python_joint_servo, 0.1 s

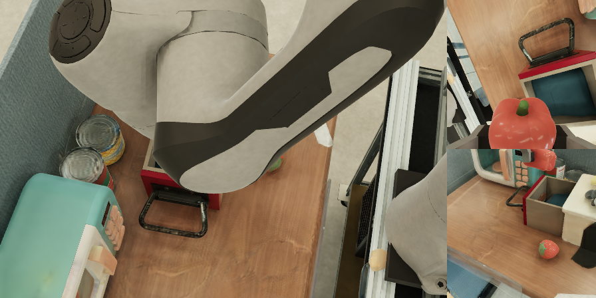R joints -3 -8 8 -155 -11 127 -15, 335 4 181, -30 -21 -93, 92 -31 -23, 41. Camera 241 316 796, 10 -43 -89, -97 -22 0
arm.servo_j([-0.055, -0.143, 0.145, -2.698, -0.199, 2.222, -0.264])
arm.gripper.move(0.041)

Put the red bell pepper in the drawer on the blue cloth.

arm.servo_j([-0.080, 0.072, 0.111, -2.537, -0.282, 2.200, -0.565])
arm.gripper.move(0.037)
